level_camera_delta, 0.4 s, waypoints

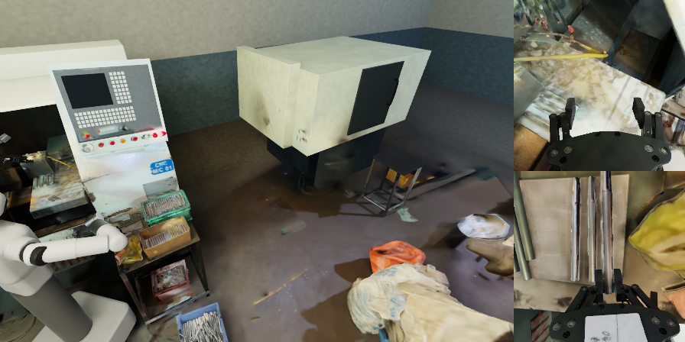R -874 1329 1075, 24 91 34, 54 17 -82, 13. L -1362 845 1245, 41 58 70, 86 0 -50, 68. Camera 1383, 0 60 80, 100 0 0

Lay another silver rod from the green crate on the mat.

R498517499501504500487 L500500500500500500501
